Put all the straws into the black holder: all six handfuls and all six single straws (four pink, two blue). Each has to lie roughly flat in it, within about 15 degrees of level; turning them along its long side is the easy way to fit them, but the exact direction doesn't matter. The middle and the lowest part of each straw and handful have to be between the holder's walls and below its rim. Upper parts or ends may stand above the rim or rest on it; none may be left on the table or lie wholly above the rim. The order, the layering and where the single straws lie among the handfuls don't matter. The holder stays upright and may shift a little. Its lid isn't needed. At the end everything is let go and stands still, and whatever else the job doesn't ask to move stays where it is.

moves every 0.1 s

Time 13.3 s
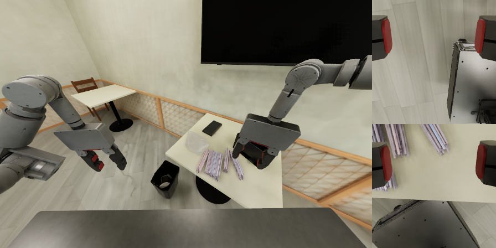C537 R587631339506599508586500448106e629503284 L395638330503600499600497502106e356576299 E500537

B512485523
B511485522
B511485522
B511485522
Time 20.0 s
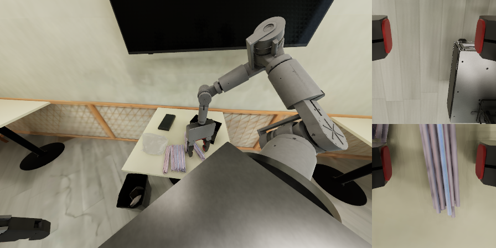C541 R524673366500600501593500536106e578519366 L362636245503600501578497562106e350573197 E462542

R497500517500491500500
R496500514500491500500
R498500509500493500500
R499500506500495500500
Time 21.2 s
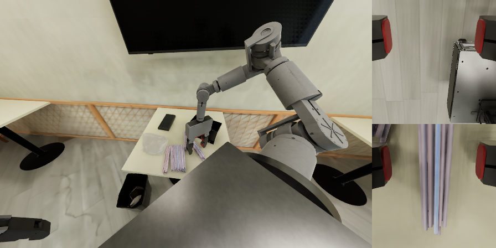C541 R523673371500600501588500548106e579522367 L362636245503600501578497562106e350573197 E462542

hold
hold
R500502500500501500460
R500504500500501500460
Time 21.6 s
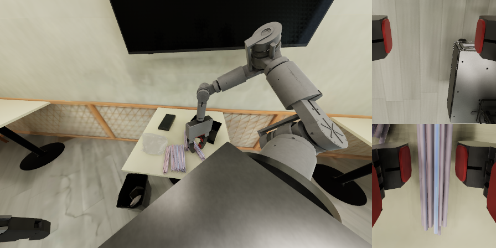C541 R523673371500600500588500547059e579522367 L362636245503600501578497562106e350573197 E462542

R501505500500500500460
R500505500500500500460
R500503500500500500473
hold
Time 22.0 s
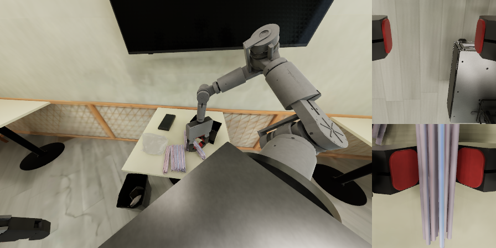C541 R523675371500600500588500547003e578522368 L362636245503600501578497562106e350573197 E462542

R501498500
R500496501
R500484501
R501473500
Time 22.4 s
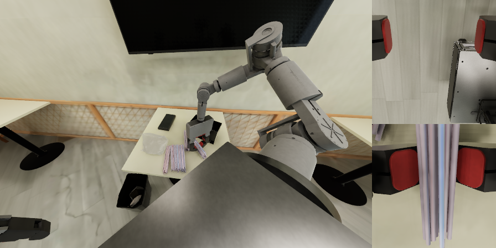C541 R524671371501600500588499547003e580520367 L362636245503600501578497562106e350573197 E462542

R500462500
R499453500
R500448500
R500445500
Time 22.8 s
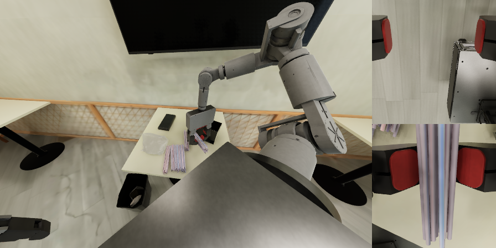C541 R524650371501600500588499547003e585512361 L362636245503600501578497562106e350573197 E462542

R500447500
R500450500
R502459506500497500498
R503467513500494500498
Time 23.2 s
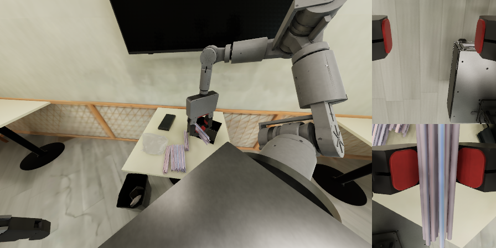C541 R524630374500600501587500550003e589507357 L362636245503600501578497562106e350573197 E462542

R504481526500489500498
R506492536500485500498
R509498542499482500498
R510500546499480500498
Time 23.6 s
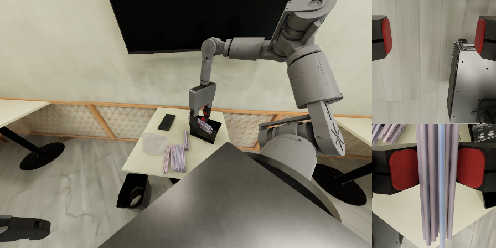C541 R526626390500600501572500570003e587511360 L362636245503600501578497562106e350573197 E462542

R509501545500480500498
R509501542500481500498
R508502533500485500498
R506501526500489500498
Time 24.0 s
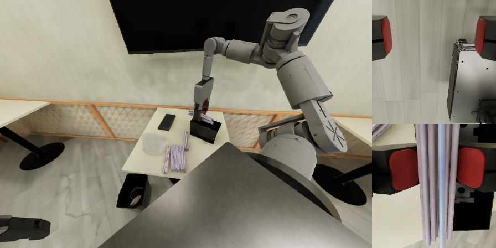C541 R529626407499600500553500585003e584517364 L362636245503600501578497562106e350573197 E462542

R502500514500494500498
R501501504
hold
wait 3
R500506500
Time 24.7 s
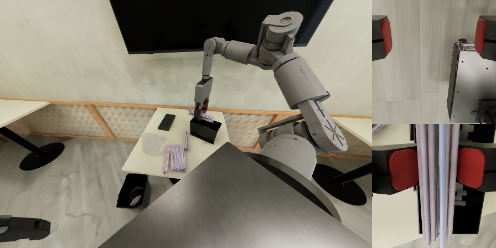C542 R529629409499600501551500586003e583520364 L359639247503600501579497561106e347576199 E462542

R500512499
R500518498503500504498
R500521498505500508498
R501514499509500515498
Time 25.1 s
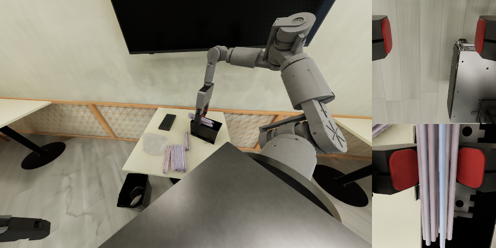C541 R529634407491599506548499588003e597520363 L362636244503600501578497562106e350573197 E462542

R499505501513500522498
R501499500514500525498
R503496500514501525498
R510495494512501520498
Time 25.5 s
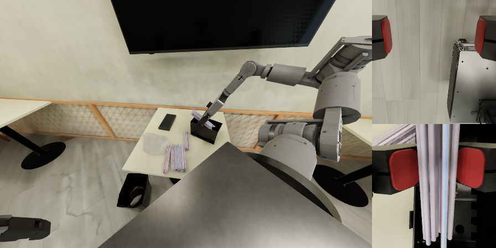C541 R532634407459588524549499587003e636537349 L362636245503600501578497562106e350573197 E462542

R518495490509501516498
R516494491505500509498
R510493492502500504498
R508495495500500501540
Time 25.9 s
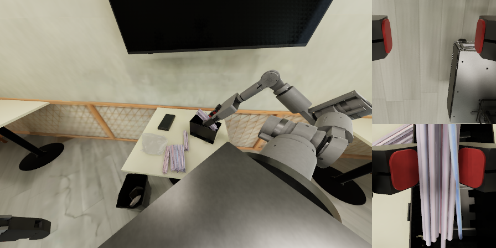C542 R539634403450581531551499586016e646574337 L359639247504600501579497561106e347576199 E462542

R502497500500500500540
R500492500500500500540
R500487500500500500540
R500485500500500500540
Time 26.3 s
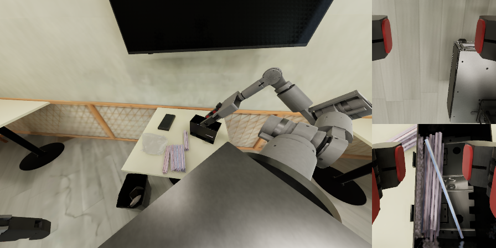C542 R539630403449581530551499586090e646572337 L359639247504600501579497561106e347576199 E462542

R500484500500500500526
R500487500500500500509
R500490499
R500495499
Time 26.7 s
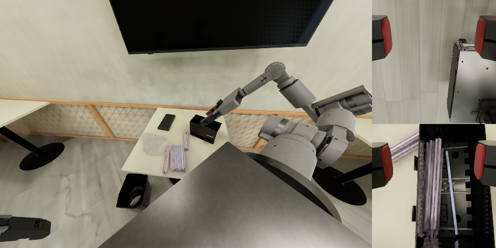C542 R539625403449581530551499586106e646568338 L359639247504600501579497561106e347576199 E462542

hold
hold
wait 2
R497500496499502499500
R495500491498504498500
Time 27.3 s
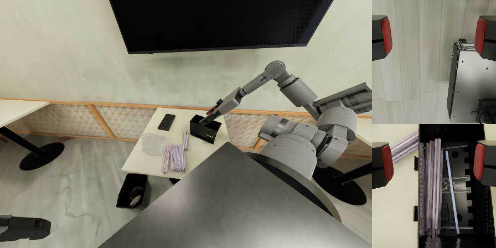C542 R538624402451581531553500585106e646563339 L359639247504600501579497561106e347576199 E462542

R490500481497508495500
R486500474496512493500
R483501465494515491500
R480500460492517491500
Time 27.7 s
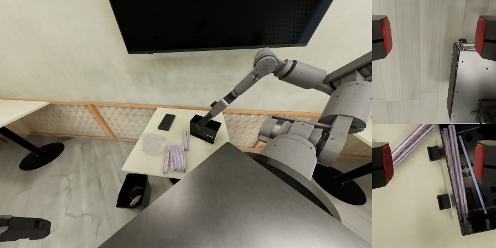C542 R531624390466588532569501572106e636534343 L359639247504600501579497561106e347576199 E462542

R477503455491519490500
R476506452489520490500
R475517452488521491500
R475529451487521492500
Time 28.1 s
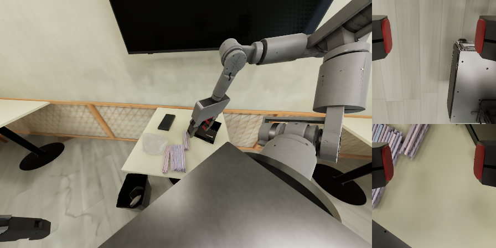C542 R520630369486596524588501547106e603507348 L359639247503600501579497561106e347576199 E462542

R476539452488520493500
R478547453487520494500
R480547459488517496500
R482546464490515497500
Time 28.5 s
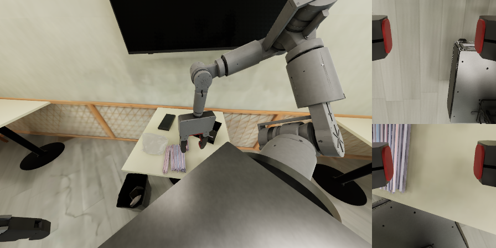C542 R511649350498600508598501520106e575507354 L359639247503600501579497561106e347576199 E462542

R487539472492512498500
R490531479494508499500
R495518488497504499500
R499507496
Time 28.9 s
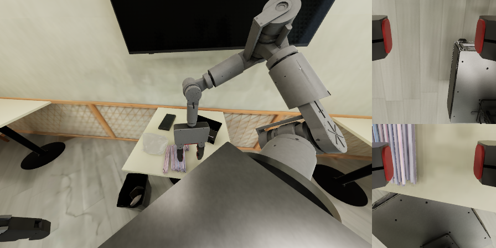C542 R508660342500600500600500510106e565513357 L359639247503600501579497561106e347576199 E462542

hold
hold
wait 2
R502500491
R505500482
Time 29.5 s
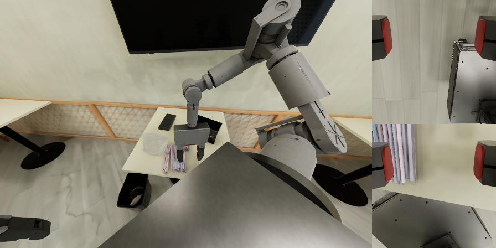C542 R508660341500600500600500509106e564512356 L359639247503600501579497561106e347576199 E462542

R509500471
R512500462
R510505461
R510510464
